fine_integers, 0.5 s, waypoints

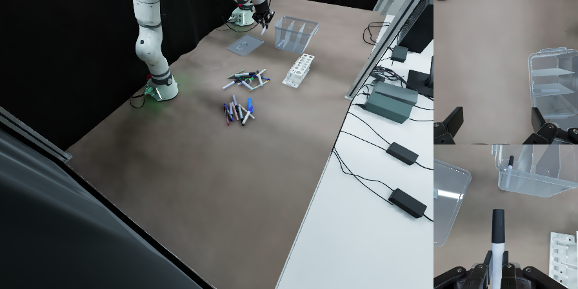R 371 61 248, 17 35 -92, 97 11 22, 15. L 550 524 478, -1 7 -100, -7 -99 -7, 88. Camera 854 -1146 862, -34 44 -83, 83 55 -6
37079,6072,24830,-19516,-22607,-5779,1547,54963,52400,47797,-30695,1131,204,8820

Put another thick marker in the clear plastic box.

39946,28096,23687,-19713,-18248,-9761,32,54962,52401,47802,-30694,1134,204,8820
